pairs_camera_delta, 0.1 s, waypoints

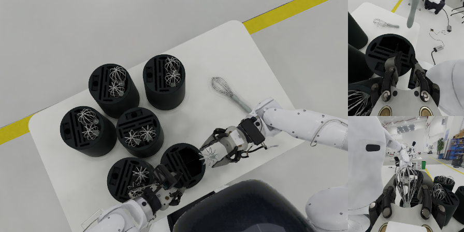R 91 108 817, -81 43 -40, -54 -81 23, 51. L 29 204 966, 74 -40 55, 64 66 -38, 21. Camera 1227, 0 -21 -98

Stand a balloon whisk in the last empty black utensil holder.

R: position x=-10 y=+17 z=-13 rotation rx=+0.2 ry=-6.7 rz=-1.9 grip=-41 | L: position x=-3 y=+1 z=+5 rotation rx=-0.7 ry=-0.7 rz=-0.3 grip=+1
